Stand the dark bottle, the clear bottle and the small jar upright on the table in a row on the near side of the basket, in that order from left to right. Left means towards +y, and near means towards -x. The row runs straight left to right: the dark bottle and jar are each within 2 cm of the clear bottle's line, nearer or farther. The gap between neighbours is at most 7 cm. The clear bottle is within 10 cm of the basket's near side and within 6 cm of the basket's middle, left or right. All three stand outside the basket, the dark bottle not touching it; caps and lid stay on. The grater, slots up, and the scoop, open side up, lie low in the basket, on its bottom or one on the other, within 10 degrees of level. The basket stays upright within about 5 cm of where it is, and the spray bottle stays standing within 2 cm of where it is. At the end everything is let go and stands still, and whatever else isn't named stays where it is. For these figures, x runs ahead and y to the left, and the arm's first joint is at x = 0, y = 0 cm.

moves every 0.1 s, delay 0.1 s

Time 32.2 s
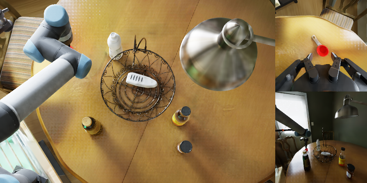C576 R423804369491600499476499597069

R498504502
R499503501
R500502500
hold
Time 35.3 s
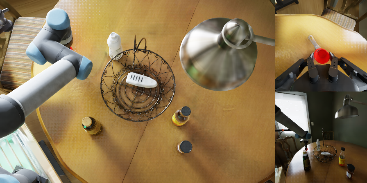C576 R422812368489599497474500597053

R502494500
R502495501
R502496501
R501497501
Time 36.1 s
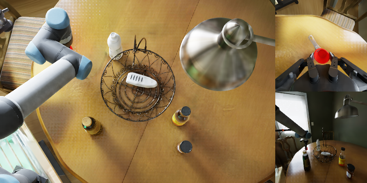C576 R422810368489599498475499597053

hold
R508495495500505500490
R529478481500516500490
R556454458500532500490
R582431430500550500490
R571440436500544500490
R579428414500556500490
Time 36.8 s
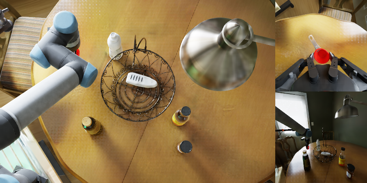C576 R437798358489599501502499600053

R556447432500543500490
R560438411500553500490
R557434395500561501490
R543447412500551501490
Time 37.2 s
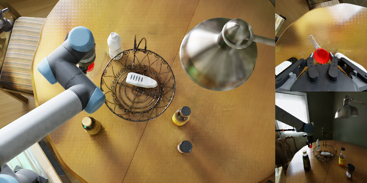C576 R453783340491599506543499590053

R537448406500554501490
R527456413500550501490
R518465426500542501490
R511477447500530501490
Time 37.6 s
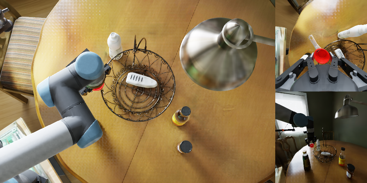C576 R462770318494599509577499563053

R504487467500519501490
R501495482500510501490
R499499491500505501490
R498501496
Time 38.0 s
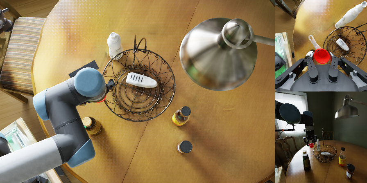C576 R464766310496599510586498551053

R498502498
R498503499
R498502500
R499502500
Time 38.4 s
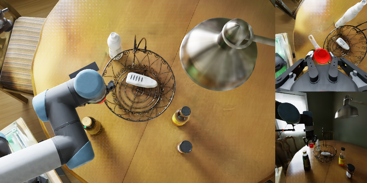C576 R464766309495599510587499550053

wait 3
R507504502
R523516506500501500490
R545535510500502500490
R569557513500504500490
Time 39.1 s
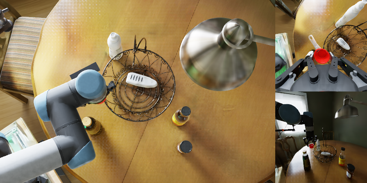C576 R466769310495599510587500549053

R587579514500506500490
R596596512500507499490
R576579508500506499490
R571582505500505499490
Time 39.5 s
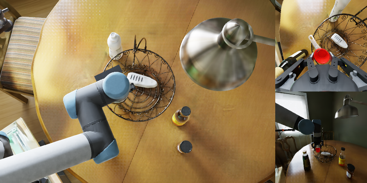C576 R485788313495599510589500545053

R560577501500505499490
R549565500500504500490
R535547499500503500490
R522529499
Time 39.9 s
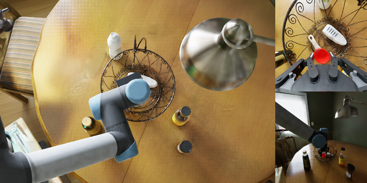C576 R498805313495599510591500542053

R513515500
R508507500
R506503500
R504501500
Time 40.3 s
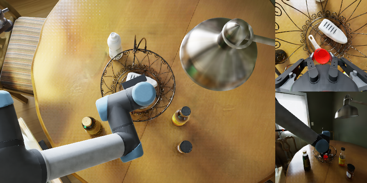C576 R501809313495599510591500541053

R502499500
R501499501
hold
hold
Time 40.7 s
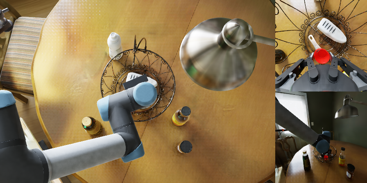C576 R502809314496599510591500541053

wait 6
R499504503
R500509505
R500512507
R501513506
R501512504
R501510502501500500517
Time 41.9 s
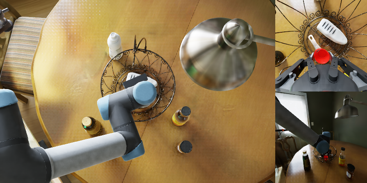C576 R501811315495599510591500541053

R501507501501500499517
R501505501500500500517
R500504500500500500517
R500498499500500500516
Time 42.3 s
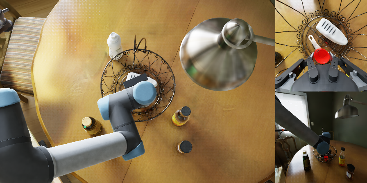C576 R502812315496599511591499541068

R500491499
R500485499
R500480499
R500476500
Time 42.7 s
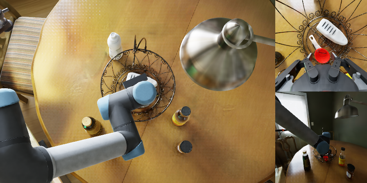C576 R501810315496599511591500541070

R500474500
R500477500
R501482500
R501488500
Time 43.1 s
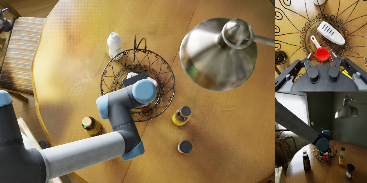C576 R501805315496599511591500541070

R501492500
R501494500
R501496500
R502496500
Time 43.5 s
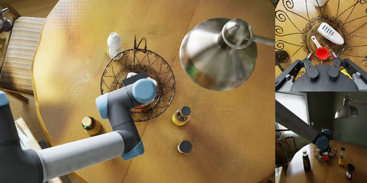C576 R501804315496599511591500541070

R502497500
R502498500
hold
hold
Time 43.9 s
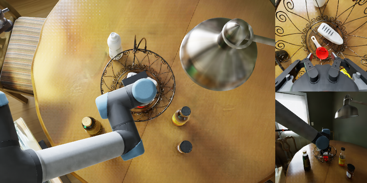C576 R501803315496599511591499541070

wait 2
R504492496
R516470487502503501500
R528439473503505502500
R538408458505508502500
R540386447506510502500
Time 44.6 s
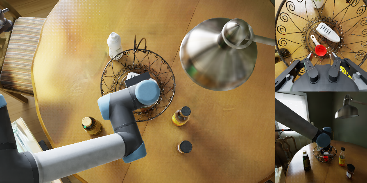C576 R506795311495599512592499539070

R530406455505508502500
R523408455505508501500
R514427464504506501500
R508449474503504501500
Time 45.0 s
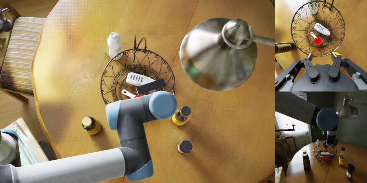C576 R514771300495598517595499532070

R504467484502503500500
R502483491
R501492496
R501497498
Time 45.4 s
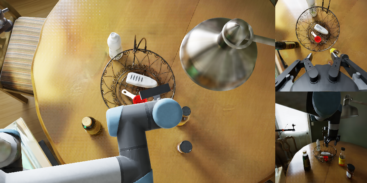C576 R515763296495598519595499530070

hold
hold
hold
R517500502502503501500
R556502504507510503500
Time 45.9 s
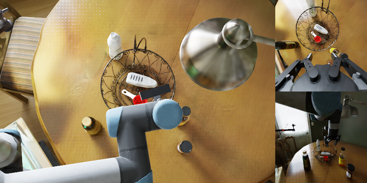C576 R515763296496598519596498530070

R594507504511517504500
R603510502512518505500
R584510501510515504500
R556509500506510503500
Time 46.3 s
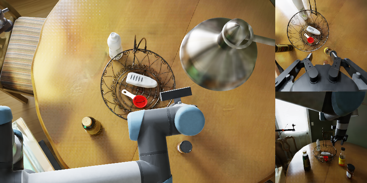C576 R535763297496596528598499518070

R531508499504506502500
R515506500502503501500
R507506500
R503505500
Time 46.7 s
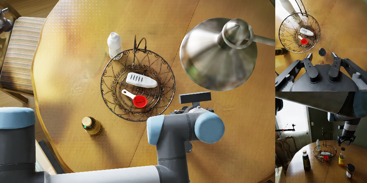C576 R542764297497595531599499513070

R501504500
R500503500
hold
hold
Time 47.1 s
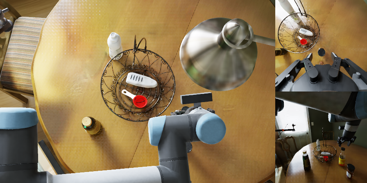C576 R543765297496595531599500512070

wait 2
R498505503499500500491
R498509507499500500491
R498515508499500500491
R498519508
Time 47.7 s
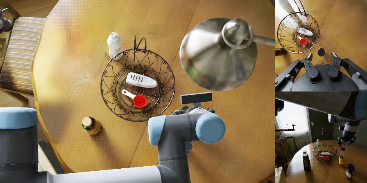C576 R543766297497595531599500512063

R498516506
R499517505
R499517504
R499516503
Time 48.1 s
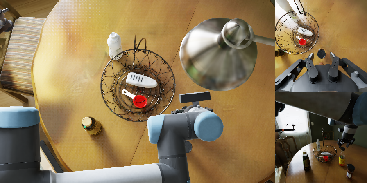C576 R543770298497595531599500512061

R499516502
R498515502
R498513502500500501460
R498511502500500501460
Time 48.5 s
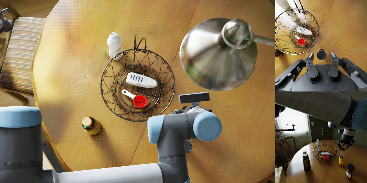C576 R543773299497595531599500512061

R498508502500499501460
R499506502
R499504502500499500460
R499503502500500500465
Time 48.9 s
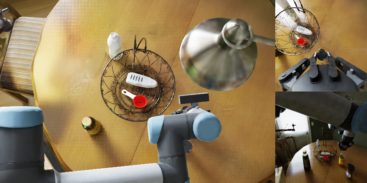C576 R543775299496595531599500512034

R499497500500500500467
R499491498500500500467
R499486496500500501467
R500481495
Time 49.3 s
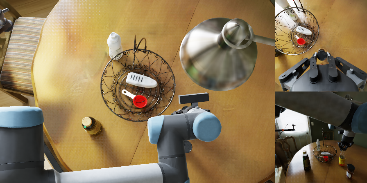C576 R543774298496595531599500512033

R501480494
R501482493
R501486495
R501489496
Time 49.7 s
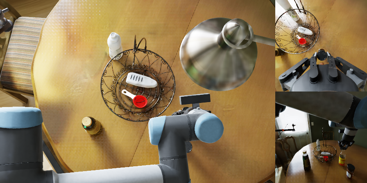C576 R543771297495595531599501512033

R501491498
R501493499
R501494499
R501496500
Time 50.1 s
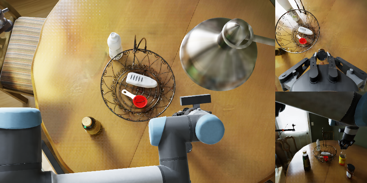C576 R543770296495595531599501512033

R501497500
hold
hold
hold
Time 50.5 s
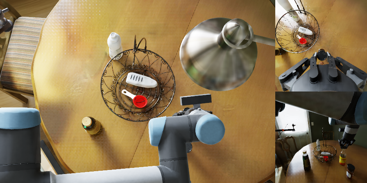C576 R543769296496595531599500512033

hold
R499502500
R499502500
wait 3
R493499497
R475492488
R449484475
R418478462
R389477453
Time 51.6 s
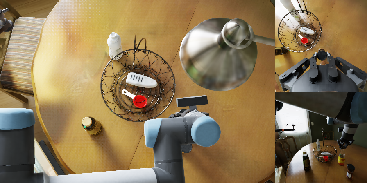C576 R536767293496595531599501512033

R405483461
R390491461
R383501463
R376510466
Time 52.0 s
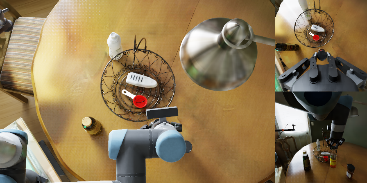C576 R511762283496595531599500512033

R402511474
R412516480500501500490
R434515486
R455512491
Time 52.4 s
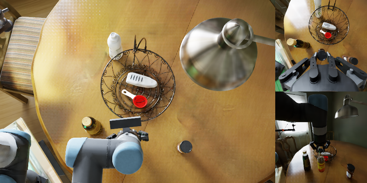C576 R486765276496595531599500512033

R472508494
R485505497
R492503498
R496502499
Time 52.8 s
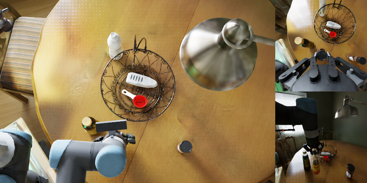C576 R480767275497595531599500511033

R498501499
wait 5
R498504504
R496508508
R495512512
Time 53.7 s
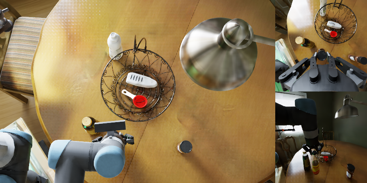C576 R479767275496595531599500511033

R493514514
R494517513
R495518511
R497515507
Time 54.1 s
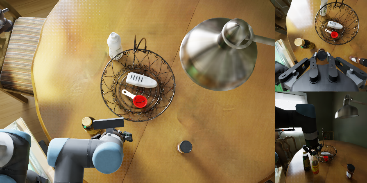C576 R478771278496595531599500511033

R498513505
R499510503
R500508503500500500524
R500506502500500500524
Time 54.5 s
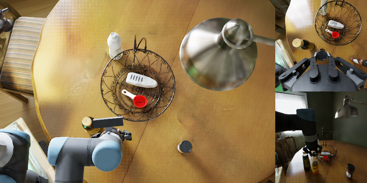C576 R477773279496595531599500511033

R500505502500500500524
R500503502500500500524
R500496501500500500521
R500490500500500500506
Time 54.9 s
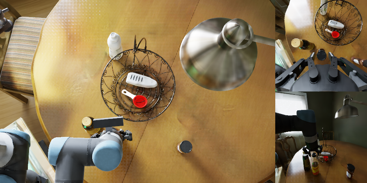C576 R477774279497595531599500511057

R500484499
R501479498
R502477495500500500528
R503477492500500499528
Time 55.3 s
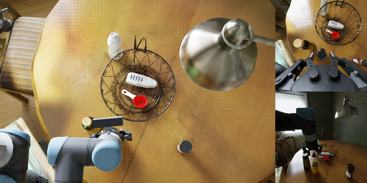C576 R477771278496595531599501511057

R504478491500500499528
R503483492500500499528
R503488495500500499516
R502492497
